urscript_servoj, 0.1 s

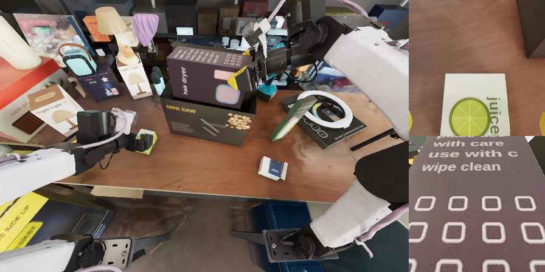R joints 8 110 113 -54 -55 -41, 432 -110 317, 24 87 -44, 95 -30 -7, 82. L joints -8 83 39 1 8 6, 373 236 92, 69 -23 -68, -30 -95 1, 93. Camera 52 -4 562, 55 -4 -84, -4 -100 2
servoj([0.1431, 1.9128, 1.9678, -0.9477, -0.9612, -0.7141]) # right
rq_move(34) # right
servoj([-0.1437, 1.4565, 0.6732, 0.0210, 0.1344, 0.1029]) # left
rq_move(2) # left

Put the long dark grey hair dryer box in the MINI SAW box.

servoj([0.1317, 1.9100, 2.0209, -0.9167, -1.0363, -0.7159]) # right
rq_move(89) # right
servoj([-0.1440, 1.4498, 0.6341, 0.0271, 0.1175, 0.0948]) # left
rq_move(1) # left
